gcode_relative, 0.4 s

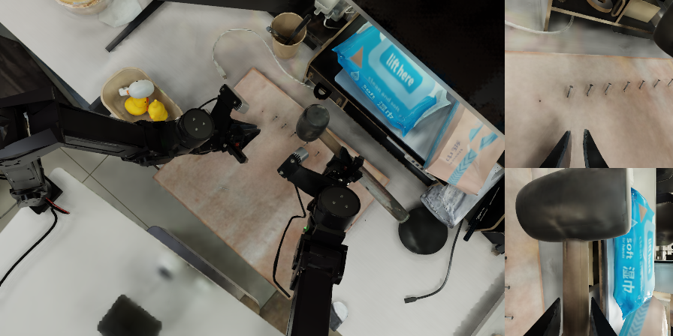R 428 -135 143, 80 31 -51, 56 -7 83, 20. L 382 39 43, 72 -46 -52, -24 -87 44, 12. Camera 180 -122 1022, 14 11 -98, 64 -77 0

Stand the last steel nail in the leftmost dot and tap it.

T1 G91 G1 X0.0 Y0.0 Z0.0 A0.0 B0.0 C0.0 S0.0
T2 G91 G1 X-19.6 Y-4.5 Z2.6 A-4.4 B9.5 C12.3 S12.7
